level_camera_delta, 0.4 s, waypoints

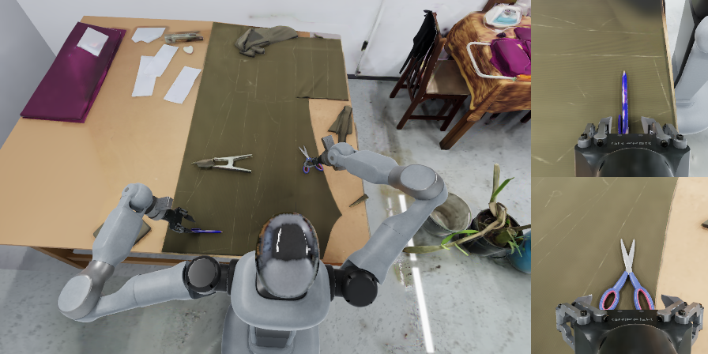R 240 1201 795, -19 86 47, 93 1 37, 102. L -303 1201 459, 50 87 -1, -2 0 -100, 47. Camera 1267, 1 86 51, 100 -1 0

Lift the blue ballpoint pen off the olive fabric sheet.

R498498505499501498500 L500500500500500500499
